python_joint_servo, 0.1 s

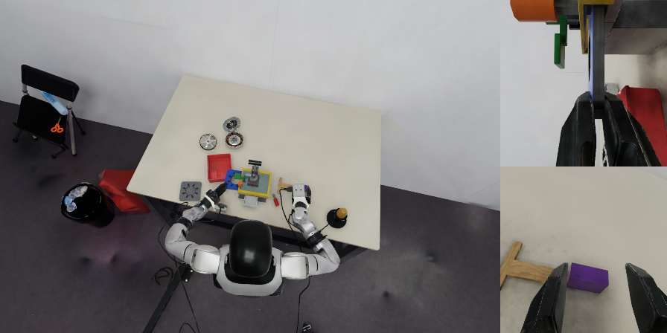R joints -16 -52 31 -16 50 22 -41, 367 -210 85, 95 -13 -29, -5 -96 29, 48. L joints -28 51 -48 26 41 -24 35, 359 128 78, 77 -64 1, 1 0 -100, 7. Camera -149 8 1193, 48 1 -88, 6 -100 2
right.servo_j([-0.278, -0.903, 0.535, -0.272, 0.865, 0.377, -0.715])
right.gripper.move(0.048)
left.servo_j([-0.488, 0.898, -0.843, 0.455, 0.712, -0.416, 0.618])
left.gripper.move(0.007)

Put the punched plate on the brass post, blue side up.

right.servo_j([-0.218, -0.991, 0.678, -0.432, 0.573, 0.350, -0.793])
right.gripper.move(0.036)
left.servo_j([-0.480, 0.948, -0.821, 0.547, 0.669, -0.478, 0.667])
left.gripper.move(0.000)
